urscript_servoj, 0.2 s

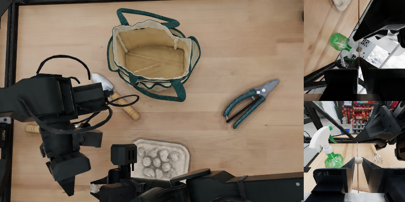R joints 13 130 90 15 12 5, -109 162 122, 0 91 -41, 100 1 1, 16. L joints 14 94 50 -63 72 -14, -108 208 155, -95 -14 -29, -18 -55 82, 1. Camera 4 -1 706, 12 8 -99, 0 -100 -8
servoj([0.2312, 2.2689, 1.5740, 0.2606, 0.2094, 0.0830]) # right
rq_move(204) # right
servoj([0.2406, 1.6335, 0.8782, -1.1003, 1.2538, -0.2487]) # left
rq_move(250) # left

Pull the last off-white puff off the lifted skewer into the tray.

servoj([0.2364, 2.2481, 1.4990, 0.3156, 0.2135, 0.0850]) # right
rq_move(243) # right
servoj([0.2407, 1.6335, 0.8782, -1.0991, 1.2538, -0.2487]) # left
rq_move(255) # left
